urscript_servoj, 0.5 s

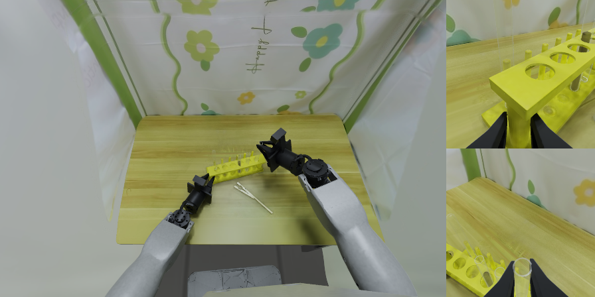R joints 10 -19 12 104 -7 -21 24, 541 -106 203, 73 57 -38, 62 -78 0, 13. L joints -7 24 -31 -81 17 -15 5, 503 78 50, 82 -53 -20, -54 -84 0, 21. Torso joints -160. Base. Head -5 60. Camera 163 54 866, 49 -4 -87, -8 -100 0
servoj([0.1689, -0.3325, 0.2175, 1.8178, -0.1200, -0.3579, 0.4174]) # right
rq_move(217) # right
servoj([-0.1205, 0.4107, -0.5472, -1.4080, 0.2919, -0.2649, 0.0876]) # left
rq_move(195) # left
set_torso([-0.160])
set_base([0.000, 0.000, 0.0000])
set_head([-0.0810, 1.0517])

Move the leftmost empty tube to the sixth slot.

servoj([0.1674, -0.3202, 0.2341, 1.7238, -0.1088, -0.2705, 0.4173]) # right
rq_move(255) # right
rq_move(217) # left
set_base([0.000, 0.000, 0.0003])
